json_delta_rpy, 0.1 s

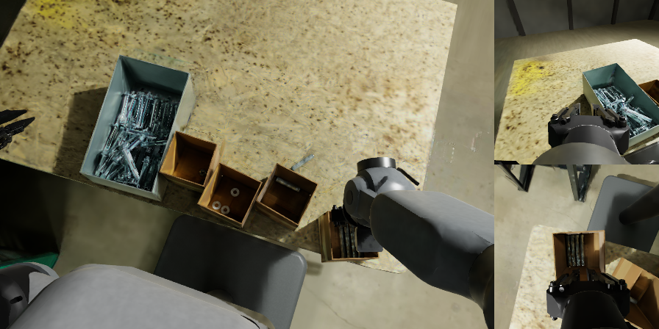R 324 -247 99, 4 -9 -100, -34 94 -10, 17. L 289 465 231, 76 -27 -60, -35 -94 -1, 26. Camera 138 -72 1000, 25 9 -96, 33 -95 0

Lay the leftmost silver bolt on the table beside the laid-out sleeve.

{"right": {"position": {"x": -6.2, "y": -4.3, "z": -18.0}, "rotation": {"roll": 1.3, "pitch": 0.6, "yaw": 1.1}, "grip": 0.18}, "left": {"grip": 0.28}}
